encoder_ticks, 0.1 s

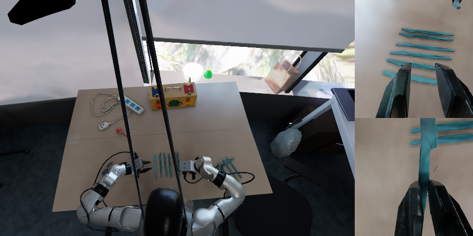R joints -65 -61 53 -25 21 54 67, 233 -91 67, -6 34 -94, 100 9 -3, 9. L joints -1 83 -8 -21 -54 6 -43, 237 126 100, 35 -81 -48, -92 -38 -4, 27. Camera 42 -28 1021, 47 3 -88, 9 -100 1
1314,1349,2647,1764,2288,2663,2813,9,2041,2989,1961,1805,1435,2116,1560,27

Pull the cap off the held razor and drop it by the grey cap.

1306,1381,2620,1741,2314,2739,2776,0,1810,2858,1788,1739,1493,2251,1577,28
